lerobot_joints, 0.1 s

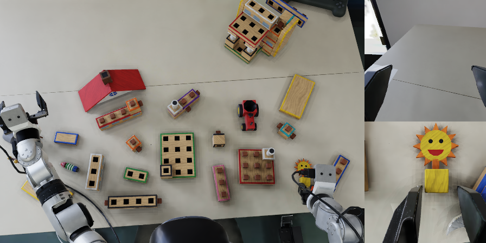R joints 32 -55 -37 -25 79 66 -15, 166 -333 25, 50 -9 -86, -17 -99 1, 36. L joints -40 40 22 48 -15 6 -14, 433 406 119, 95 29 -14, 28 -96 -5, 83. Camera 69 12 950, 31 -2 -95, -8 -100 0
{"right_j1.pos": 31.7, "right_j2.pos": -54.8, "right_j3.pos": -37.5, "right_j4.pos": -25.3, "right_j5.pos": 78.8, "right_j6.pos": 65.7, "right_j7.pos": -14.6, "right_grip.pos": 43, "left_j1.pos": -40.3, "left_j2.pos": 40.2, "left_j3.pos": 22.0, "left_j4.pos": 48.0, "left_j5.pos": -15.5, "left_j6.pos": 5.8, "left_j7.pos": -14.3, "left_grip.pos": 100}

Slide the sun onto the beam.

{"right_j1.pos": 30.3, "right_j2.pos": -54.4, "right_j3.pos": -34.4, "right_j4.pos": -24.2, "right_j5.pos": 75.9, "right_j6.pos": 63.9, "right_j7.pos": -13.3, "right_grip.pos": 44, "left_j1.pos": -40.3, "left_j2.pos": 40.2, "left_j3.pos": 22.0, "left_j4.pos": 48.0, "left_j5.pos": -15.5, "left_j6.pos": 5.8, "left_j7.pos": -14.3, "left_grip.pos": 100}
